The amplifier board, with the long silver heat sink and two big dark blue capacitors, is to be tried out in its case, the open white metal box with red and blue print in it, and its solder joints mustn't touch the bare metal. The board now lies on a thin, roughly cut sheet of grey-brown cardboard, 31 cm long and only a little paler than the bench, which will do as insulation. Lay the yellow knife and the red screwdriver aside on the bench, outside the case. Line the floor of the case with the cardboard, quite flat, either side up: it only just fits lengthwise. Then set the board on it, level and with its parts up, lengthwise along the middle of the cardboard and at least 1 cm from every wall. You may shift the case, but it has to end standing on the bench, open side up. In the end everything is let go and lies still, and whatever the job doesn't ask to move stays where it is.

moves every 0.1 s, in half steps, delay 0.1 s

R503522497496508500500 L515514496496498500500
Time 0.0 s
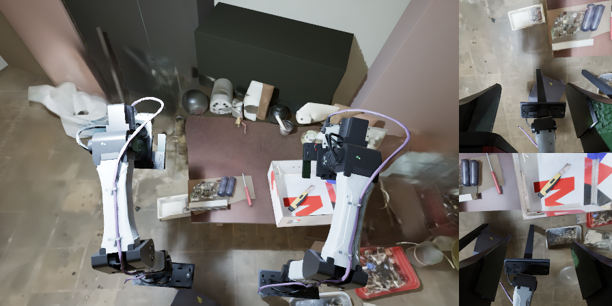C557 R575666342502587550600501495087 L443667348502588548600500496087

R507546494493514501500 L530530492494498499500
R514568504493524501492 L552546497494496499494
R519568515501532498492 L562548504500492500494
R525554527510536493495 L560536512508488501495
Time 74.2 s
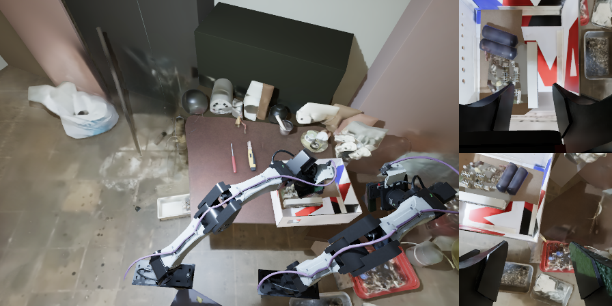C557 R637700342489567574596488525083 L589721355576564506507500400051

L502508501
L502508501
L501508503
L501508503
L501508503
L502508501
L502508501
L502508501
L501508503
L501506503
L501506503
L502506501
L502506501
L501506503
L501506503
L501506503
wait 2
L502496501
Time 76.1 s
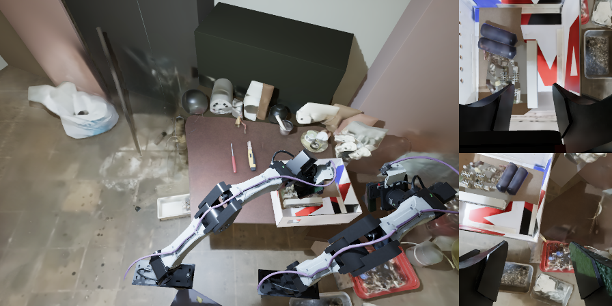C557 R637700342489567574596488525083 L589722355576565505507500400051

L502496501
L501496503
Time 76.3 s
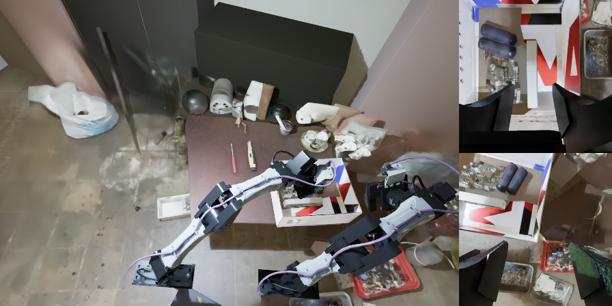C557 R637700342489567574596488525083 L589722355576565505507500400051

done
